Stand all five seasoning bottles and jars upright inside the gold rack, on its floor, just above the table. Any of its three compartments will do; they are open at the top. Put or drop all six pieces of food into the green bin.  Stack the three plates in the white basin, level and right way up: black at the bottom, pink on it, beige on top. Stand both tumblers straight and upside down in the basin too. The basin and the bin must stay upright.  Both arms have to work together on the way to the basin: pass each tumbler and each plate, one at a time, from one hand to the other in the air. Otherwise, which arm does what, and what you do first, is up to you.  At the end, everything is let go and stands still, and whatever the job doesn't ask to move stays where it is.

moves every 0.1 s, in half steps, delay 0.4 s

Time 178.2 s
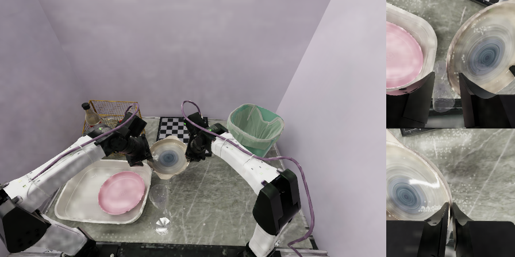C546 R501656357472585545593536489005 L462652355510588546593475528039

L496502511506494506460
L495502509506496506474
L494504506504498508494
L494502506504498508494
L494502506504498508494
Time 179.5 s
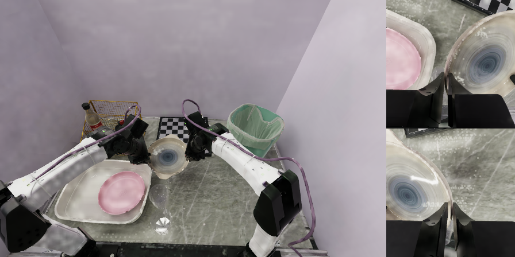C546 R500653359470582548592539490029 L461654357508587548592475530006

R520546479484500484500 L513470523517498493495
R533534475481498481500 L522458530521498488495
R550520470478498476500 L528446537525496483495
R549502459478494472500 L506444538525498481495
R545494452479490468500 L488438538527500482495
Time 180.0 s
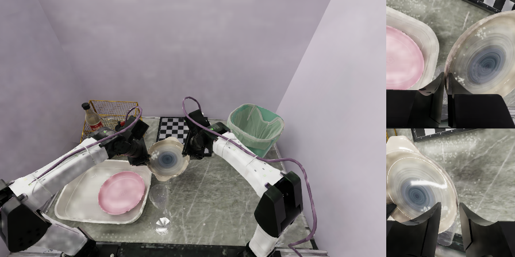C546 R499652359469581549591540491030 L461655357508588547592476530006

R535508440479488462500 L462448525526500479495
R532528435478486457500 L439454514524498478495
R526542428478486453500 L430456500525500476495
R528552442478488457500 L458448505526502477495
R521556444481490456505 L465452503527506475495
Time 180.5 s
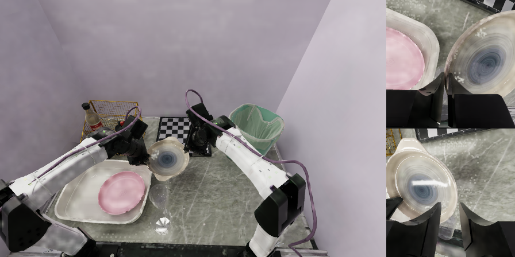C546 R502641358470581550592539492030 L458656358508588547592475530006

R514564444481490454505 L467458504526506473495
R505566434483488450500 L453468495524506472495
R506566443483490455500 L460464500523504476495
R502576450485492455500 L463464498524508478495
R499586453485494457500 L465468497523510480495
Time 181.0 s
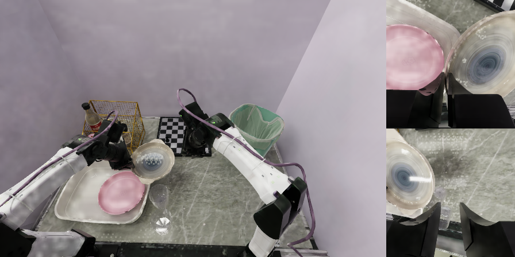C546 R499639349474584548595530499034 L443658352512588547590470533006

R489592450487492456500 L456480488520510483495
R494590454486494460500 L465478493520510485495
R497598459486496460500 L466482489518512491495
R497608465487498462500 L466490482517516493495
R489618463487498462500 L456500473514514496495
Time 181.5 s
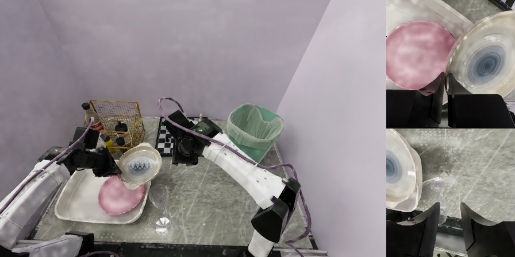C546 R492641340477585546597522509035 L429661347516587547586464537006

R494618467488498465500 L465496478513514498495
R494618473489498469500 L471500480513516500495
R500614481490500472500 L480502483512518502495
R501612484492502472500 L481508481510516501495
R503608484492500472500 L484504484512512502495
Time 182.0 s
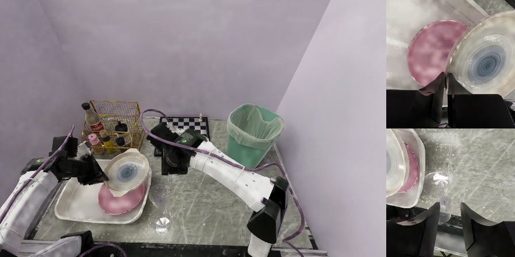C546 R484648333477587544597518514035 L416665340514587546586466538006

R509606484491500470500 L490498492513512500495
R517598487491502470500 L498490499513510498495
R525594489491502470500 L504490506514510496495
R529594488491502470500 L508492507512508496495
R533596488492502468500 L508496507512508496495
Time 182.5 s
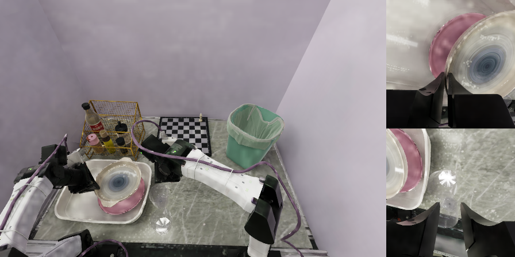C546 R478655331475586544597520516035 L410671335512589544589471535006

R533596488491502470500 L508494509514506496495
R533594488491502470500 L504492512514506496495
R533592488491502470500 L504492514516504497495
R533586488491502470500 L505486516516504497495
R536582487491502470500 L506484519516504497495
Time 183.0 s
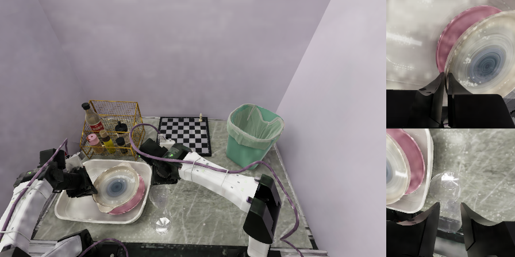C546 R476658331474586544596522516035 L408674332511590542591474532006

R539580485490500467500 L508480520514504496495
R541580484490500467500 L508478521515502494495
R542580482490500467500 L508478520515502494495
R542580482490500467500 L508478520515502494495
R542580482490500465500 L508478520515502494495
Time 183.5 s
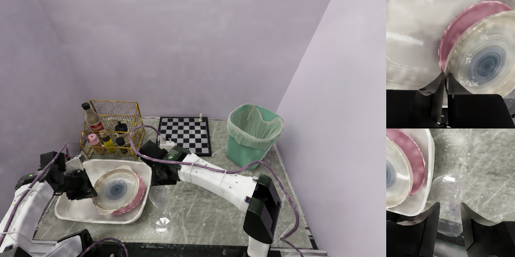C546 R475660332473585545596523515035 L408676331511590541592475531006

R542578482490500467500 L508478520515502494495
R542578482490500467500 L508478520515502494495
R544578483490500467500 L508480520515502494495
R544578483490500465500 L507482517512502496495
R544576483490500465500 L506486513508502496495
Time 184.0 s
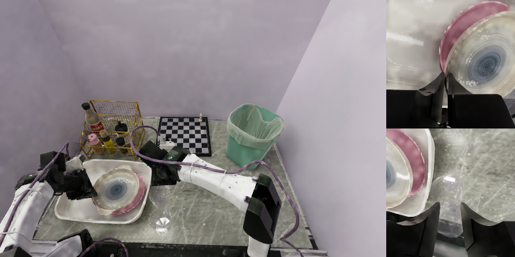C546 R475660332472585545596523515035 L408676331511590542592475531006

R544576483490500465500 L504490508
R544576483490500465500 L504492508
R544576483490502465500 L502492507
R544576483490502465500 L502492507
R544576483490502465500 L502492507
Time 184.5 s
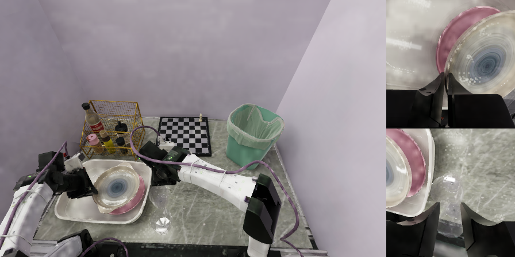C546 R475660332472585545596523516035 L409674333512588546591472529006

R545576485490500465500 L502492507
R545576485490500465500 L502492507
R543570485490500467500 L502492507
R540560486490500472500 L502492507
R539556485490500472500 L502492507
R539556485490500472500 L500494506
R539556485490500472500 L500494506
R539556485492500472500 L498494506
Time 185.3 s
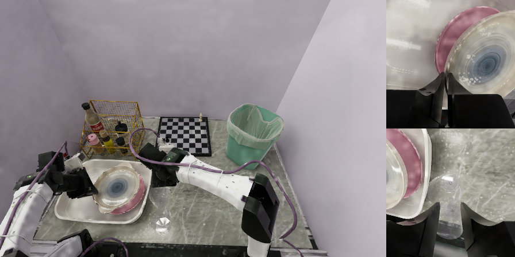C546 R475663332475586545597521515035 L409674333513588546591471529006

R539554485492500474500 L498494506
R536548487491500476500 L499494504
R532538487494500479500 L499494504
R529534488494500481500 L499494504
R527534490494500481500 L499494504
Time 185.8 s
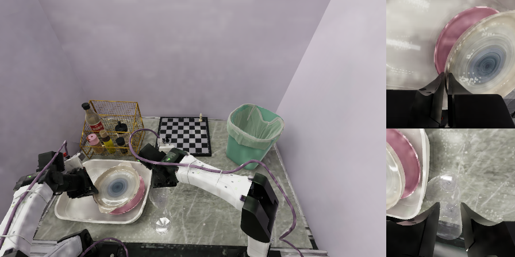C546 R476665331477587544597518515035 L409674333513588546591471529006

R527534490494500481500 L501494504
R527534490494500481500 L499494504
R527532490495500482500 L499494504
R525530489495500484500 L499494504
R524530491495500484500 L499494504
R524530491495500484500 L504524506496500494495
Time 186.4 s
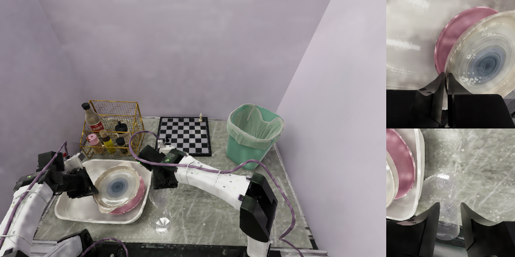C546 R477666331479588543598516514035 L409674333514588546591471529006

R524530491495500484500 L509554505490502486495
R525556489494500479500 L508574502489502488495
R525580487493498477500 L508588494489500490495
R528600486492498472500 L508576488493500496495
R523602489494498475500 L507560492
R516584497497500482500 L505544497
R511570499499500489500 L506538496
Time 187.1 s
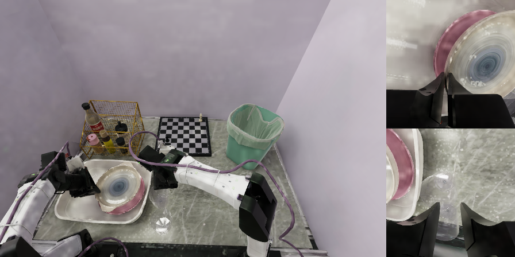C546 R478669330482589542598513514035 L409681334517588543590468530006

R510554501502500492500 L507534492495500496495
R508544501 L508532488493500496495
R508536501 L506534481490500497495
R506530500 L506534475488500498495
R509526499500500494466 L507532473488500498514
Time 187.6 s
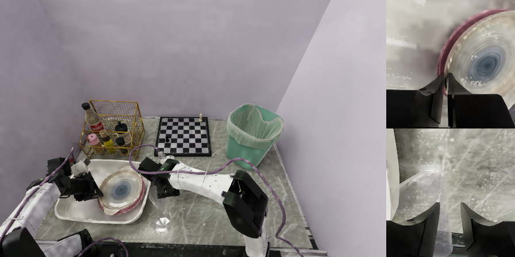C546 R481683329490592539599505514035 L409686335517588545590468529006

R511524497498500493466 L506528475488500498511
R514522496498500493478 L506528477488500498509
R520524492497498491500 L499530472486498504500
R520524492497498489500 L497532472486498504500
R520524492497498489500 L497532472486498504500
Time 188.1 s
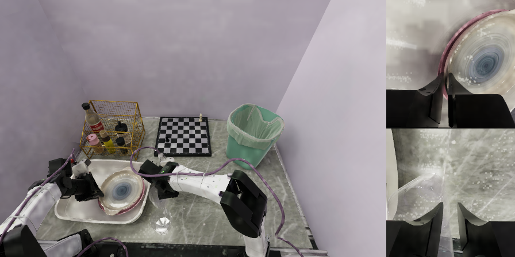C546 R480685330488591541599507514005 L410687336519587546590465528017

R523480489498500493496 L485500463483498507500
R524436485501500496496 L473466455480498510500
R529428482498500506496 L470444456482496503500
R528420484496502518496 L476434458487498494500
R521426499497502535496 L512474462490496478508
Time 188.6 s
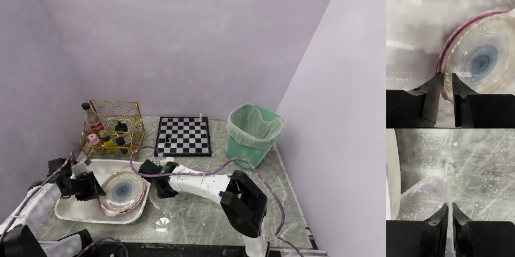C546 R479685330488590541599507514005 L410687336520587546589465528016

R524448504494502544496 L549508468491496463508
R527472513492502550496 L577528477495496456518
R515480518493500554496 L587532484499492451512
R499474523497498560496 L588528495505492451519
R485464527500496563496 L587518505509492453511
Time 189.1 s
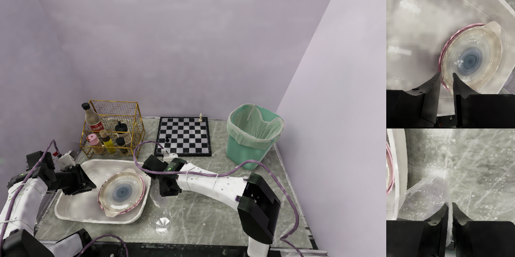C546 R484674328479589541598517512005 L406672338523582553586457529024

R479458531502494566496 L585510509514494452518
R477454532503494566496 L585504511514496452511
R474454534503494568496 L587496512514498452518
R474450534505494569496 L586488514514502452511
R470446532505494569496 L584480513511504453519
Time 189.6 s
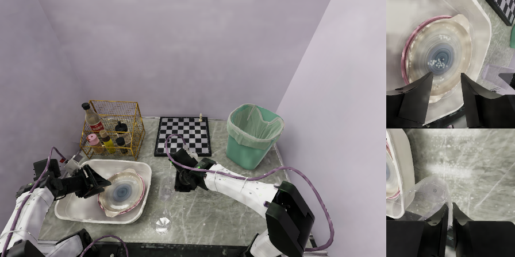C546 R490673333458582539590544504005 L421670339543565562568431525048

R470442534507494570496 L580474514511506453512
R469444524507492557496 L555486512505502466508
R472440522507492557496 L551482511502506467508
R473438525508492558496 L553476511502508467507
R477448518507492549496 L543490510498506474506
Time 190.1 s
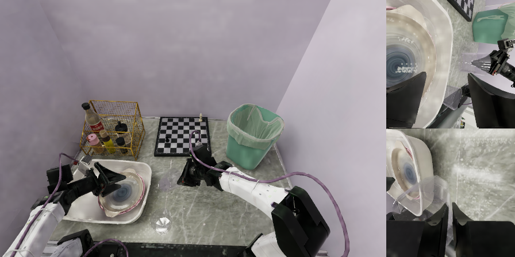C546 R490670340437566541572570499005 L438662342564539566545411510077

R482452522507494551496 L550488508496512473500
R482454523505494554496 L553480513495512471500
R484464518504492546496 L541490511495508477500
R489462522503494549496 L548484514494512475500
R489454522507492551496 L547480518492512472500
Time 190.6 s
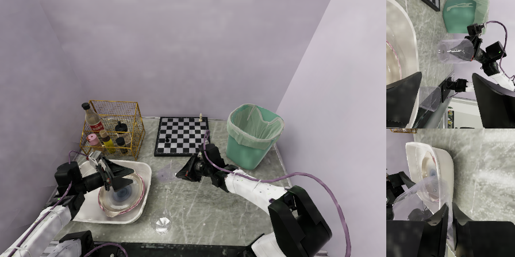C546 R488664346423547544552586499005 L449652342577521560526403500084

R489454515508492545496 L540490519491508476500
R495456515507492542496 L541490524492508479500
R495454509508492540496 L534482530498504480500
R498454508508492540496 L535482535498504480500
R500464506508492534496 L534486532497502482500
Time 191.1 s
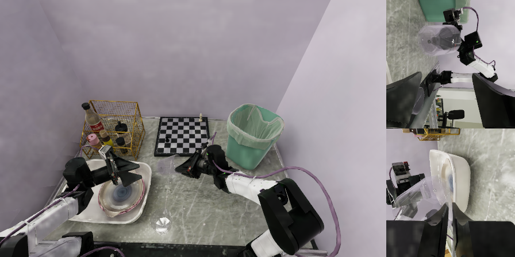C546 R488662351416528546530595496005 L460647343589508546509400500084

R500468500508492526496 L521492526498496487500
R500466500509492524496 L515494524499492491500
R503468499509492524496 L515500526500488494500
R504474499507492523496 L515506530497486497500
R506480500505494523496 L517512533494486498500
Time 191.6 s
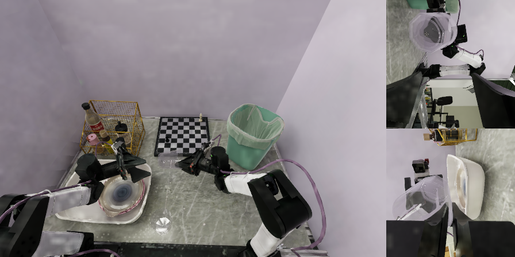C546 R487658355413513547513599495005 L466643346593499536498400501084

R505478497507494523496 L516514535492484498500
R505476497507494523496 L517514537492482498500
R506478496508494520496 L512518535492482499500
R506480494508494513496 L506518533492480499500
R506482489508494509496 L502518532492478499500
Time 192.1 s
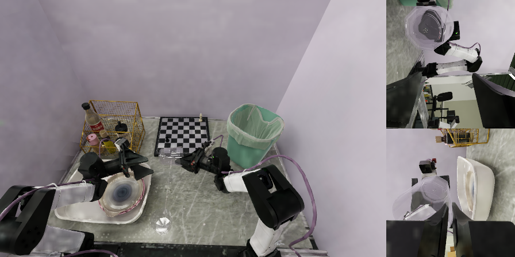C546 R488655358412504547502600495005 L469640346595496532496400498084

R504484487508492507496 L501522530490478499500
R504490487507494504496 L501522530490480499500
R504490489507494504496 L501522530490480499500
R506494489505494504496 L501522530490480499500
R506494489505494504496 L501522528489480501500
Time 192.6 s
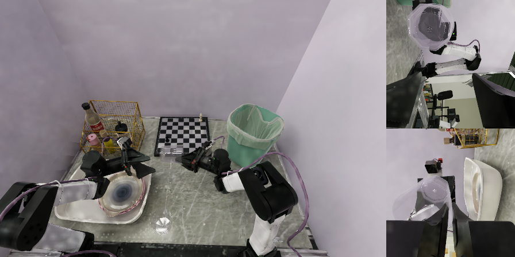C546 R488654358412498547495600496005 L470640347595495531496400497084

R506494489506494502496 L501522528492480499500
R506496489506494502496 L501522528492480499500
R505496491506494502496 L501520528492480499500
R505496491506494502496 L501522528489480501500
R505496491506494502496 L501522528489480501500
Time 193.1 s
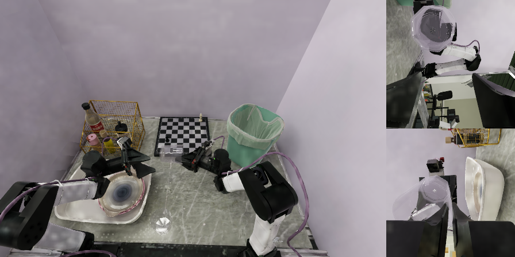C546 R488653358412497547494600496005 L470640347595495531496400497084

R505496491506496502496 L501522528489480501500
R505496491506496502496 L501522528489480501500
R503496490506496502496 L501522528489480501500
R503498490506496502496 L499520527491480501500
R502498492506496502496 L498520525492482499500
R502498492 L496518520494484500500
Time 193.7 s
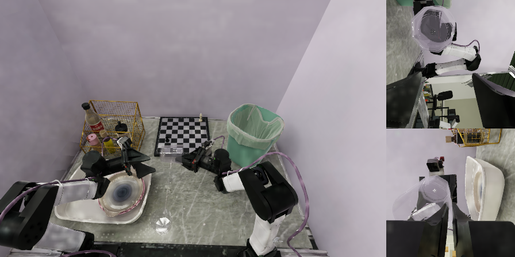C546 R488653358412496546494600497005 L470640347595495532496400497084

R502500492 L497516516496488501500
R502500492 L496514511496490501500
R504500493 L496514511496490501500
R502500492 L496514511496490501500
R502500492 L496512511496490501500
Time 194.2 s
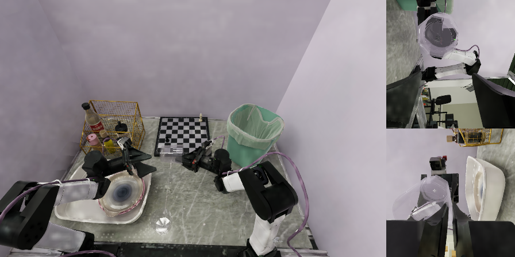C546 R488652358411496546494600497005 L470641349593496536496400500084

R502500492 L496512511498490499500
R502500492 L496512511498490499500
R502500492 L516514528497490501500
R504500495 L535516547497490501500
R503500497 L550514560499488502500
L548508566499486502500
L533504559501482503500
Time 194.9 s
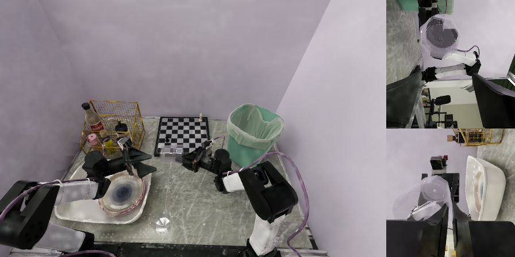C546 R488652357411495545493600498005 L471642350593496536496400501084

L526502550502482501500
L520504547502484501500
L518506542500486500500
L515504537500488500500
L509502530502488501500
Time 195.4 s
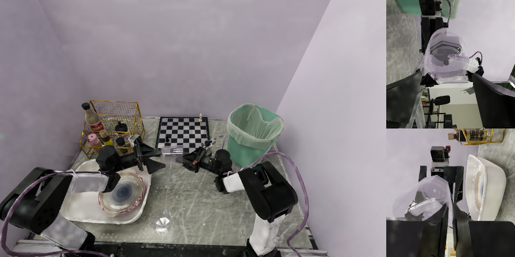C546 R488652357411494545493600499005 L480643357593498536497400502084

L510500528502488501500
L510500528502490501500
L510502528500490500500
L508504528500490500500
L506504525500490500500
